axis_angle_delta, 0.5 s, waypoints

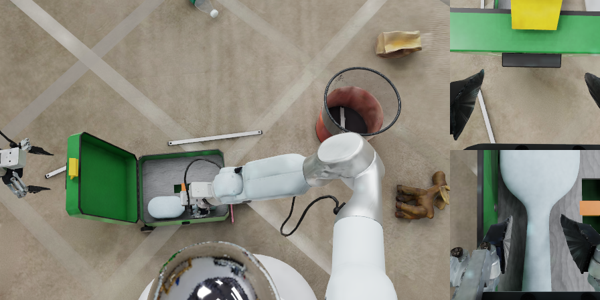R 345 82 80, 1 46 -89, 100 -2 1, 45. L 419 418 378, -1 -62 -78, -100 1 1, 92. Camera 99 -10 1425, 30 -3 -95, -10 -99 0

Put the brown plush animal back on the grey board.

right position: -0.1 -1.0 8.0; rotation: 0.75 0.59 0.31 0.1; gripper: 4.6
left position: -0.1 0.1 -0.1; rotation: 0.77 -0.55 0.34 0.5; gripper: 9.2
